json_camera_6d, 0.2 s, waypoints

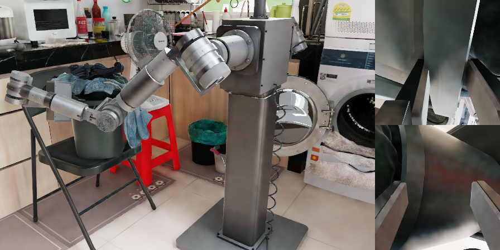R -281 -202 1650, -80 59 -13, 30 57 76, 38. L -434 -91 1354, 47 -2 88, 3 -100 -4, 21. Camera 1064, 0 -94 -34
{"right": {"position": [-0.281, -0.202, 1.650], "rotation": [-0.520, -0.570, 0.636, 0.302, 0.574, 0.761], "gripper": 0.038}, "left": {"position": [-0.434, -0.091, 1.354], "rotation": [-0.884, -0.046, 0.466, 0.031, -0.999, -0.040], "gripper": 0.021}}

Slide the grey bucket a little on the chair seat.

{"right": {"position": [-0.282, -0.200, 1.651], "rotation": [-0.517, -0.573, 0.637, 0.305, 0.571, 0.762], "gripper": 0.038}, "left": {"position": [-0.436, -0.091, 1.354], "rotation": [-0.880, -0.052, 0.473, 0.040, -0.999, -0.035], "gripper": 0.000}}
